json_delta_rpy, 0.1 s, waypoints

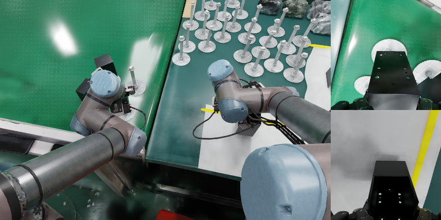R 458 -288 81, -9 -52 -85, 98 -18 0, 63. L 548 237 126, 49 11 -86, -23 97 0, 63. Camera 9 8 880, 53 4 -85, 2 -100 -4

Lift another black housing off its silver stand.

{"right": {"position": {"x": 0.2, "y": 0.4, "z": -7.1}, "rotation": {"roll": 0.5, "pitch": -0.2, "yaw": -0.1}, "grip": 1.00}, "left": {"position": {"x": -0.7, "y": 1.2, "z": 7.6}, "rotation": {"roll": 0.2, "pitch": 0.4, "yaw": -0.3}, "grip": 0.27}}
